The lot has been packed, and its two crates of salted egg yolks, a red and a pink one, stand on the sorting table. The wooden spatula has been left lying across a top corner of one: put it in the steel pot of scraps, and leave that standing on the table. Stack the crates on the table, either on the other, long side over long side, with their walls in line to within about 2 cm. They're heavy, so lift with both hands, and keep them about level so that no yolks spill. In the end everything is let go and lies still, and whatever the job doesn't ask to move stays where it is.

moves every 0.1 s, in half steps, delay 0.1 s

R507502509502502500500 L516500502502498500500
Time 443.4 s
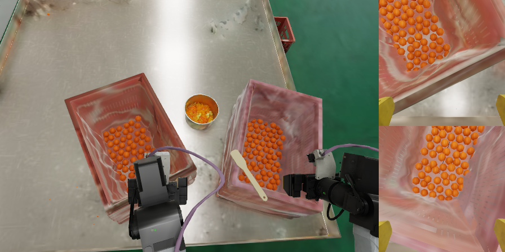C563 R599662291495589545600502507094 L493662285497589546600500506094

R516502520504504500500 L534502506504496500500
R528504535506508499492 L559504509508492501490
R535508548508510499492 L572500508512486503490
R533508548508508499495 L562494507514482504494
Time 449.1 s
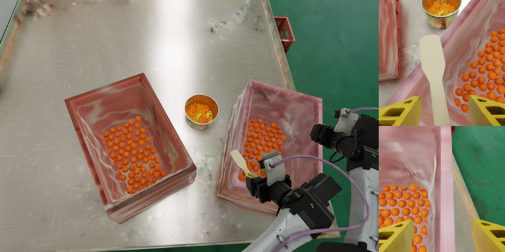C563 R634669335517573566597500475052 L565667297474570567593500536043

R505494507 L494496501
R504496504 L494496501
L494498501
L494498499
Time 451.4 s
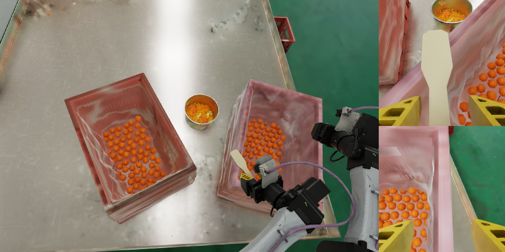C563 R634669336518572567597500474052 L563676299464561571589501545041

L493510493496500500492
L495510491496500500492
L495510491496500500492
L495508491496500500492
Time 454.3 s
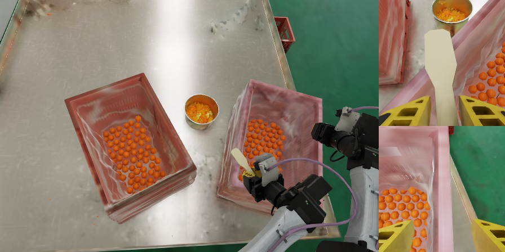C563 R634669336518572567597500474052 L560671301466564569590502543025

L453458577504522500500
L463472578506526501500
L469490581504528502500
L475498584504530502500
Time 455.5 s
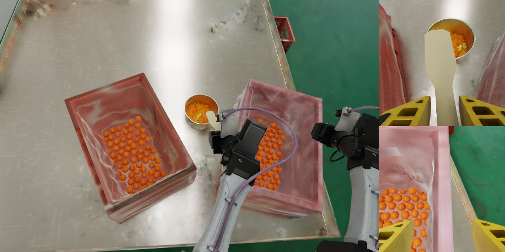C563 R634669336518572567597500474052 L537673334485569571598502519025

L498550588504516498500
L503546585504514498500
L505548585506512497500
L503550583506510497500
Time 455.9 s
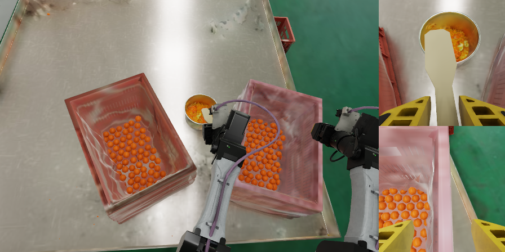C563 R634669336518572567597500474052 L536684343489573567599502514025

L499550580506510497500
L498548576506508499500
L500540570506508499500
L501530563508506499500
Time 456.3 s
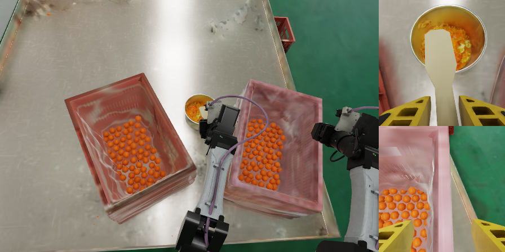C563 R634669336518572567597500474052 L534694351491576565599502511025

L502522555510506499500
L501518548510504499500
L501510542510504499500
L502508540510504499500
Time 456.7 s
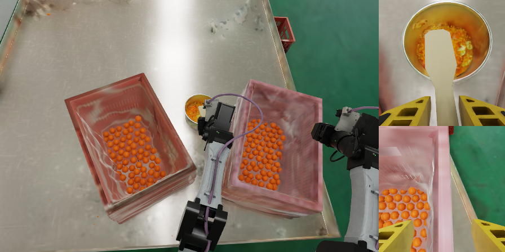C563 R634669336518572567597500474052 L534698355493577564600501510025

L500508538510504499500
L500510538510502499500
L498512540508502501500
L498512540508502501500
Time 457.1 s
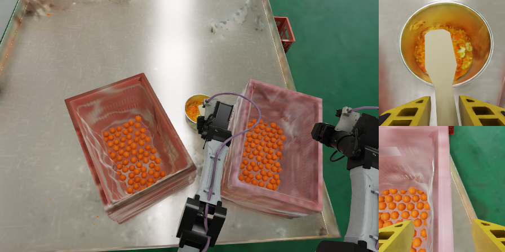C563 R634669336518572567597500474052 L534700357494577564600500509025

L498512538508502501500
L499510530508502501500
L499506526508502501500
L499502524508502501500
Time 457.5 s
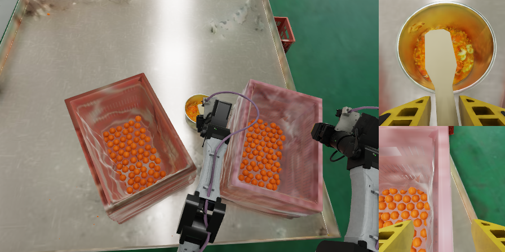C563 R634669336518572567597500474052 L534701359494577564600500508025

L499500524510500501500
L499500524510500501500
L499500524510500501500
L499500524508500501500
L499500524510500501500
L499500524510500501500
L497502524508500501500
L499502524508500501500
L499502524508500501500
L499502524508500501500
L498504522508500501500
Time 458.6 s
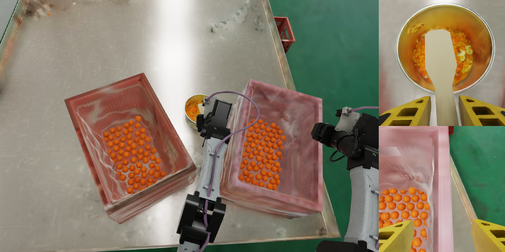C563 R634669336518572567597500474052 L534701359495577564600500508025

L498506522508500501500
L498504520508500501500
L498502518508500501500
L498504516506500501500
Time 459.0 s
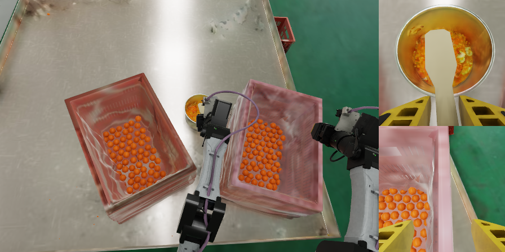C563 R634669336518572567597500474052 L534701360495576565600500508025

L498504516
L498506514
L498506514
R500506498 L497514524504502502500
R502514498 L496522534502502502500
R502528498 L497536546498504502500
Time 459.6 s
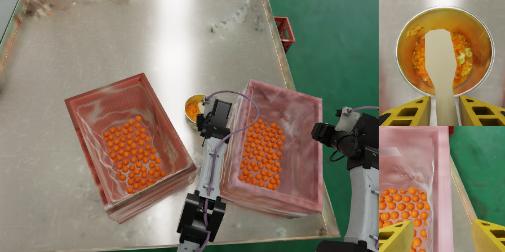C563 R634669336518572567597500474052 L534701361495576565600500508025

R503542494 L496546552496506502500
R503546492 L495552548494506501500
R503534492 L495552542492506501500
R503512494 L499540528494506501500
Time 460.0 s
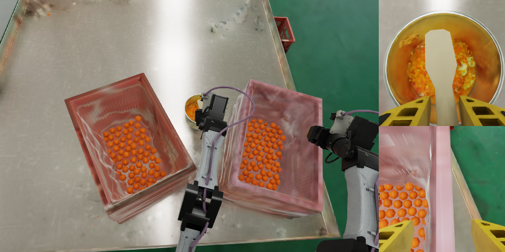C563 R635678336517574565597500474052 L534708369496578563600500506025

R502504496506500499500 L500534522496506502500
R501498494508500499500 L500530516496506502500
R501500492506500499500 L500528520
R499500490 L498528518
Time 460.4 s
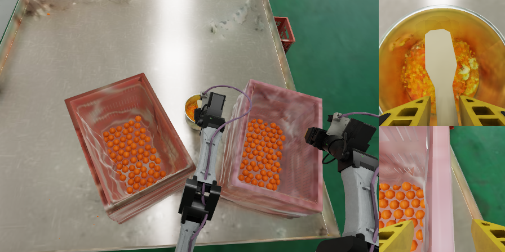C563 R635680337518574565597500474052 L534711371498579561600500505025

R499496490 L496530514
R499494490 L496530514498502502500
R497494490 L496526518
R497492490 L496526518
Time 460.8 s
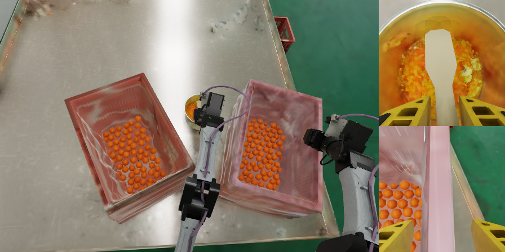C563 R635683337518574565597500474052 L534715373497580560600500504025

R497490490 L497522512
R497488488 L497518510
R497486488504500498495 L499512510502502500515
R497486488504500498495 L499510510502502500515
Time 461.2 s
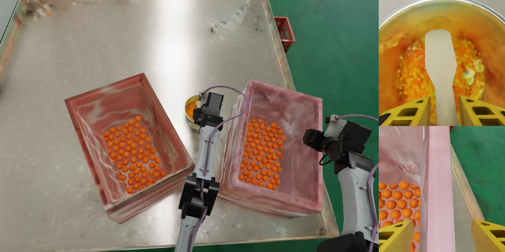C563 R636683337518573566597500474051 L534716373497580559600500504027

R495486487504500498492 L497510510502502500510
R496486485502500498492 L497508510
R496486485502500500492 L497510510
R496488485502500500492 L497510510
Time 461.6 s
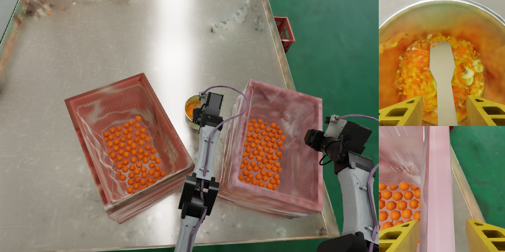C563 R636683337518573566597500474041 L534716373498580559600500504039

R496488485502500500492 L497512510
R496488485502500500492 L497512508
R496488485502500500492 L497514508
R496488485502500500492 L497512508
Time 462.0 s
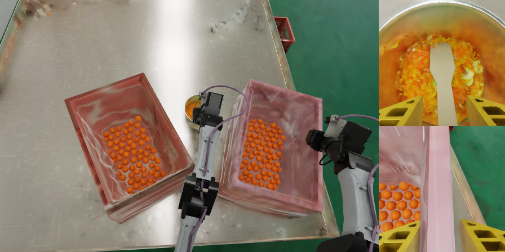C563 R636683337518573566597500474030 L534716373498580560600500504039

R496488485502500500492 L499510508
R496488485502500500492 L499508508
R497488488502500500492 L499508508
R499494492502500500492 L499506508
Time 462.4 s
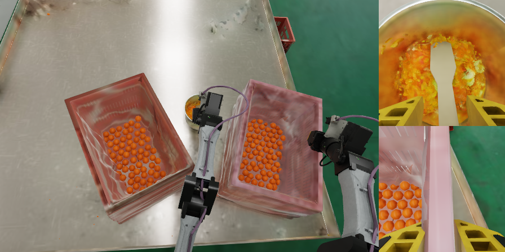C563 R635682336518572567596500474017 L533717373498580559600500504039

R498500496500500500493 L499506506
R500504498498500500494 L499506506
R500504498498500500495 L499506506
R500504498498500500495 L499506506
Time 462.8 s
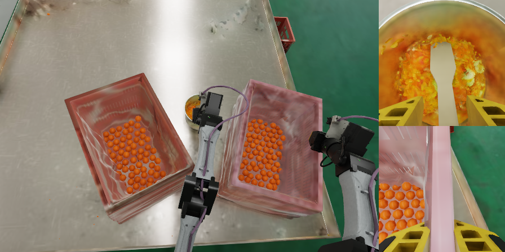C563 R635681336518572568597500474014 L533717373498580559600500504039

R500504498498500500506 L499506506
R500504498 L499506506
R500504498 L499506506
R500504498 L499506506
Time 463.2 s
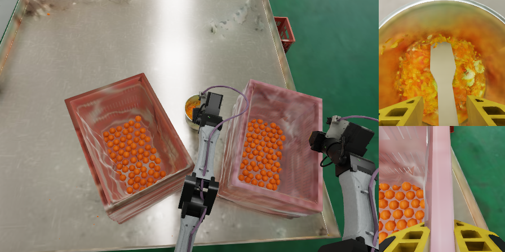C563 R635681336518572568597500474014 L533717373498580559600500503039

R500504498 L499506506
R500504498 L500506504
R500504498 L498504504
R500504498 L500502504
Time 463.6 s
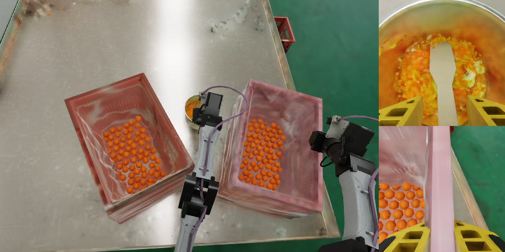C563 R635681336518572568597500474014 L533717374498580560600500503039

R500504498
R500504498
R500504498
R500504498
R500504498
R500504498
R500504498
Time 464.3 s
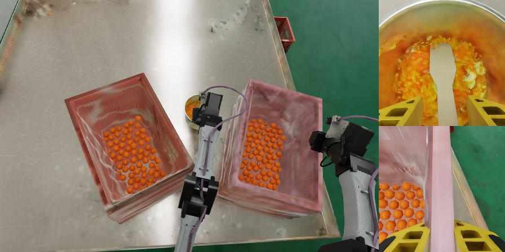C563 R635681336518572567597500474014 L533717374498580560600500503039

hold
R500502500500500500490 L500484496504500500500
R500500500 L501468494506498501500
L500440486512498501500
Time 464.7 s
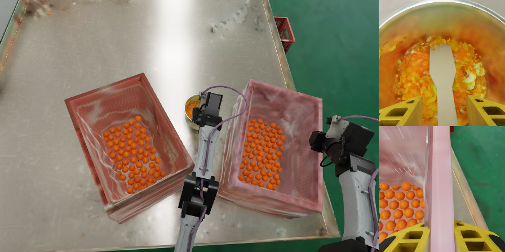C563 R635681336518572567597500474014 L534718375498579561600500503039

L501408474514496500500
L501398470516496500500
L500378468520494500500
L496370463524492501500
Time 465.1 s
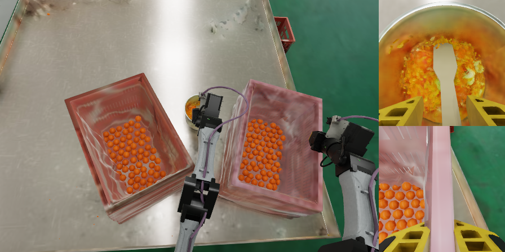C563 R635681336518572567597500474014 L532711372498577563600500504039

L495372455524490501500
R494500497 L496372449524490501500
R491500495500498500490 L494374447524490501500
R485500492 L490378443522488500500
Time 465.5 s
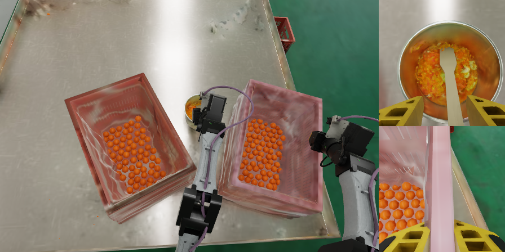C563 R635681336518572568597500474014 L532700366496573568600500506039

R485500492 L491404457518490500500
R475500485500496500490 L489408455518490500500
R470500481498494502490 L488410448516490502500
R462500476498492502490 L487406436516488502500
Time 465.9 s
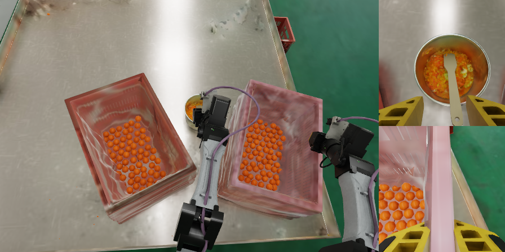C563 R635681335519571568596500473014 L530688359493568573600500509039

R464500482498492502490 L492412449516490502500
R454500481498488500490 L482410444516490500505
R442500477496486502490 L471416438514488502505
R430500474496482502490 L462420429514488502500
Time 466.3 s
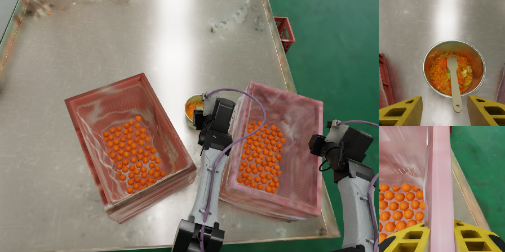C563 R633681332520570568596500472014 L529677353491564577599500511043

R434500481496482502490 L470430442512490501500
R428500480496478502490 L458434443514488502500
R424500481496476502490 L442442443512486501500
R416500477498474500490 L427448434512486501500
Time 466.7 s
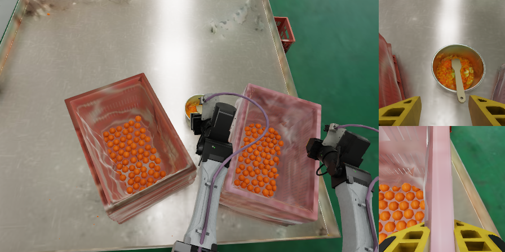C563 R630681328520571568596500471014 L525670346489560579599500514043

R421500483496474500490 L439450449512488501500
R423500485496472502490 L437450451514488502500
R427498490496472502490 L435458454514490504500
R427498486498472500490 L421470447510490503500
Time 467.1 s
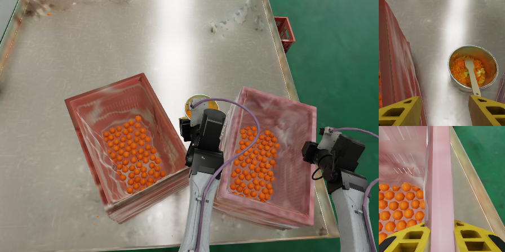C563 R625681326519571568596500473014 L514666340484557580598499520043

R429498486498472500490 L435470454510492503500
R431498488498472500490 L440466457512496501500
R434498493498472500490 L440472457512498501500
R436498493498472500490 L429478454512496501500
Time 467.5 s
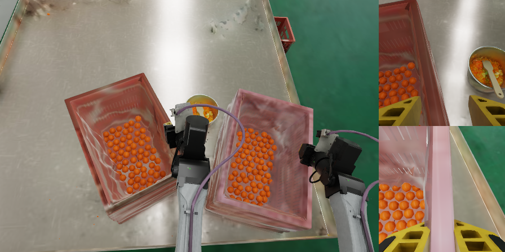C563 R622681324518571568597500475014 L502665334479556580597500526043

R438498493498474500490 L442478461510496501500
R442498496498474500490 L446474462512498501505
R446498498498474500490 L446474462512500501505
R450498500498474500490 L433480454512498501500
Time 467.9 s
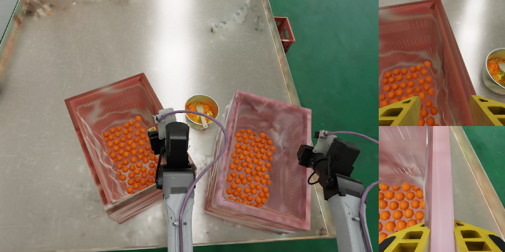C563 R621681323517571568597500475014 L490665329475554580595500530048

R452498501498476500490 L446478462512498503500
R452498501498476500490 L450478462512500503500
R452498501498476500490 L450480464512500503500
R452498501498476500490 L436482457512498503500
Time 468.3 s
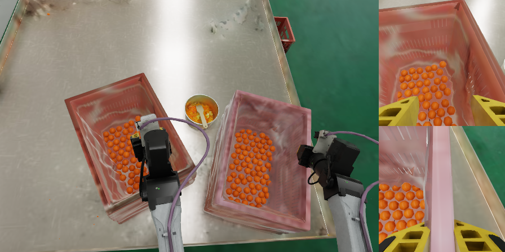C563 R621681323517571568597500475014 L478665325471552580594500534048

R452498501498476500490 L450480462510498503500
R454498501498476500490 L456480465512502503500
R462498500500478500490 L454484465512502503500
R472498499500482500490 L440490459512500503500
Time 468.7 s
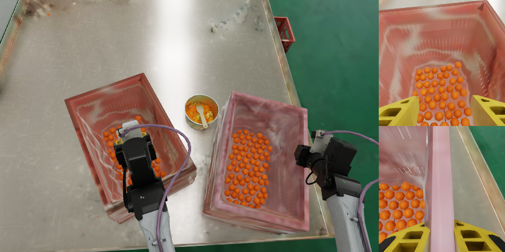C563 R617681323515571568598500479014 L466665320467551580592500538048

R478498500500484500490 L459486467510500503500
R486498500500488500537 L465484470512502503500
R492498499500492500537 L461484470511502505500
R502496500502500500526 L448490462511500505500
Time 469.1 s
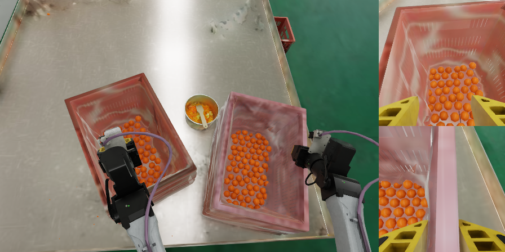C563 R614682322510573568599499486048 L456666315464550579591499542048

R526492503504514500500 L440492459511498505500
R536492506506520501500 L451494466511500505500
R540490506506522501500 L465494474509504505500
R543488509508524499500 L474494481508504505500
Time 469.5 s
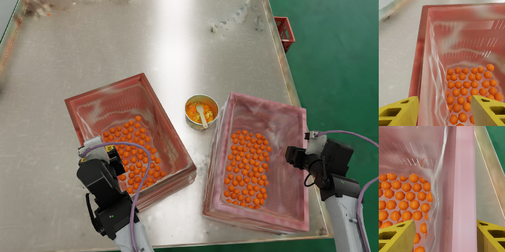C563 R613682322509574567599499487049 L444667308459547578589499546048

R539488508508522499500 L491494491508506505500
R539488508508524501500 L495500493506504503500
R541488509508524501500 L495504493504504502500
R543488509508524501500 L489506491
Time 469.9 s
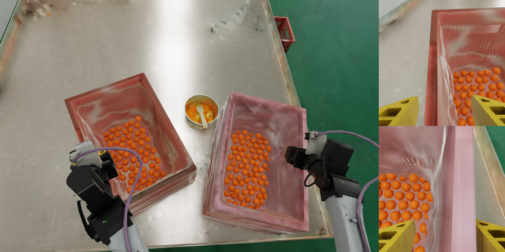C563 R613682322509574567599500487049 L440667307459545579589499546048

R543488509508524499500 L489506491
R543488509508524499500 L495506491
R541488509508524499500 L505502491502502500500
R541488511508524499500 L511498487502500500500
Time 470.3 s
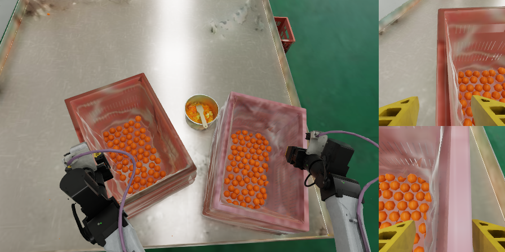C563 R614682321510574567599499486049 L437668306458545579588500547048

R539488510508522501500 L518496486500498500500
R539488510508522501500 L516494486
R537488510508522501500 L516492486
R537488510508520501500 L516490486
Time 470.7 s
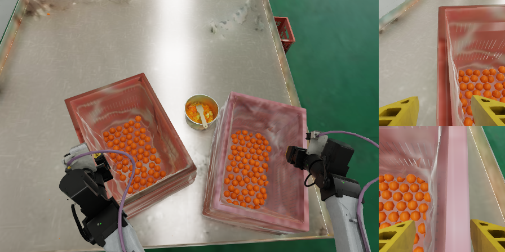C563 R614682321511574567599499485049 L437668305458546579588499547048

R537488510508520499500 L515490488
R537488510508520499500 L515490488
R537488510508520499500 L515490488
R537488510508520499500 L515490488
R537488510508520499500 L515490488
R533488512508518499500 L511490487
R523488511508512499500 L507494493
R513492509506508501500 L504502498
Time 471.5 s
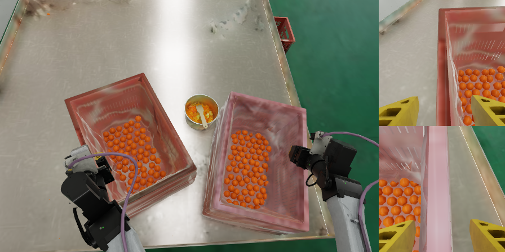C563 R618682321515573567598499478049 L439666304457544579588500547048

R507494509 L502508500
R507496509 L502508500
R505496507 L502508500
R505496507 L502506500
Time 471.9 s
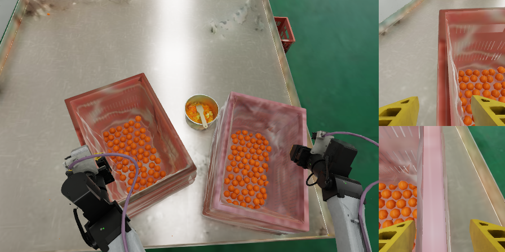C563 R618681322516572567597500476049 L439666303457544579588500548048

R505496507 L502506500
R505496507 L502506500
R505496507 L502506502
R505498507 L502506500
R503498506 L502506500
R502500504 L502506502
